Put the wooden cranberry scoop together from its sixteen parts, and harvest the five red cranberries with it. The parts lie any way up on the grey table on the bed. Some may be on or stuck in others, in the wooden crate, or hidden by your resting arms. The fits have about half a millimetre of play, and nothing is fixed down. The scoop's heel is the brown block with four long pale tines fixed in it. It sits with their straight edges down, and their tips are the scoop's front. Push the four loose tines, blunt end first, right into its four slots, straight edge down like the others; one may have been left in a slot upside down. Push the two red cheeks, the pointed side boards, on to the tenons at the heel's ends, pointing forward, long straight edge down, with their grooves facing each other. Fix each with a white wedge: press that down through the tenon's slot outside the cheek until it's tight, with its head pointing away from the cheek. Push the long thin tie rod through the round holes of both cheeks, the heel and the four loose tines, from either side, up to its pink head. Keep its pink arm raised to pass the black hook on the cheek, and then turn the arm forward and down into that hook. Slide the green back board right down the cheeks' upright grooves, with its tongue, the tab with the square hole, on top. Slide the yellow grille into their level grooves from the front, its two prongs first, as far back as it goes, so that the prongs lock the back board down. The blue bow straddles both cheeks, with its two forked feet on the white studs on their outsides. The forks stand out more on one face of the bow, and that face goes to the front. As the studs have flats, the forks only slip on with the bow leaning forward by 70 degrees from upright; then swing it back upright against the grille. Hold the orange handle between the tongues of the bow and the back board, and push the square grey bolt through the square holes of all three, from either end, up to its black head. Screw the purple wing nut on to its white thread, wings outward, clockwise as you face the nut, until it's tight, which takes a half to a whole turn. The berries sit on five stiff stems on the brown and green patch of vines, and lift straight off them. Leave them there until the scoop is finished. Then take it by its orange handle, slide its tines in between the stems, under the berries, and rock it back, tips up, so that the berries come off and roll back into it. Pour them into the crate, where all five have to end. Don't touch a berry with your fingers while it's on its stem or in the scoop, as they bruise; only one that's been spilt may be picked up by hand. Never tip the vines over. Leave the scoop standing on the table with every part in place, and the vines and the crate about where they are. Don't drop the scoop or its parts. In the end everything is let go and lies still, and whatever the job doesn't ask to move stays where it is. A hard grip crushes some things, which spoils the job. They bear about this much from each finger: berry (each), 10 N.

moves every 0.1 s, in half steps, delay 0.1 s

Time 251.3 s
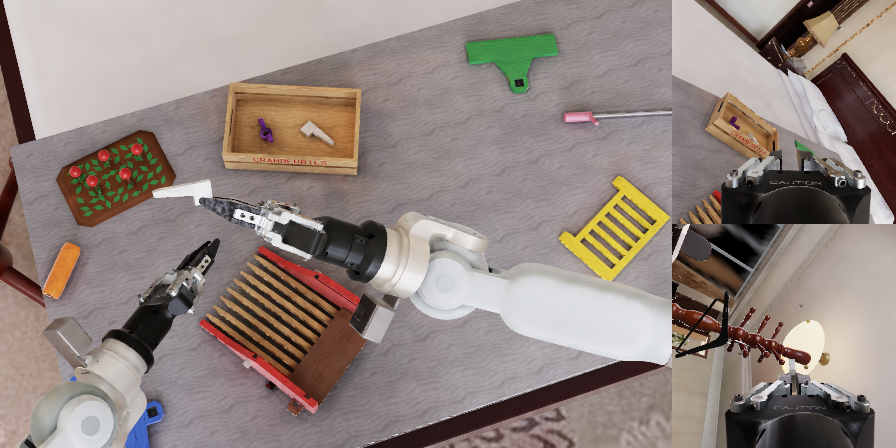C570 R472705333413453512534423446008e624735296 L467783346547530583566425490019e382733215

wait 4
R498504489515498491493
R496508476529496484493
R499510477531496481493
R498514475531496481493
R499518477533494481493
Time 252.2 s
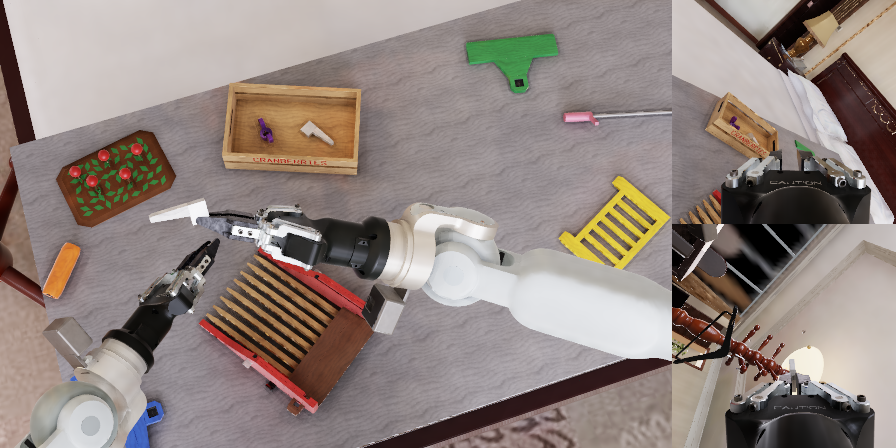C570 R471707327407463500527433431008e625732295 L467783346547530583566425490019e382733215

R502524476531492481493
R505528481531492481493
R505532479531490481493
R508536483529488480493e500496498 L514506487494510509500
